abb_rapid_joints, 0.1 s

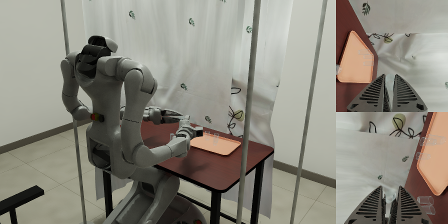R joints -109 -3 5 -110 87 -35 6, 527 -62 174, 85 52 -5, -1 -7 -100, 43. L joints 84 24 6 -84 -98 53 -16, 541 8 174, 54 -84 -4, -3 -6 100, 25. Camera -930 -1144 890, 72 61 -34, 65 -76 0
T_ROB_R: MoveAbsJ [-109.3,-3.3,4.8,-109.7,87.4,-34.6,5.9], vmax, fine, tool0;
T_ROB_R: g_MoveTo 42.8;
T_ROB_L: MoveAbsJ [83.9,24.3,6.1,-83.8,-97.8,53.0,-15.8], vmax, fine, tool0;
T_ROB_L: g_MoveTo 24.9;

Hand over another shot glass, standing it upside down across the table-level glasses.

T_ROB_R: MoveAbsJ [-110.1,-8.9,7.3,-115.3,85.6,-37.4,0.1], vmax, fine, tool0;
T_ROB_R: g_MoveTo 43.1;
T_ROB_L: MoveAbsJ [85.6,30.5,4.5,-93.7,-92.8,53.2,-11.6], vmax, fine, tool0;
T_ROB_L: g_MoveTo 24.0;
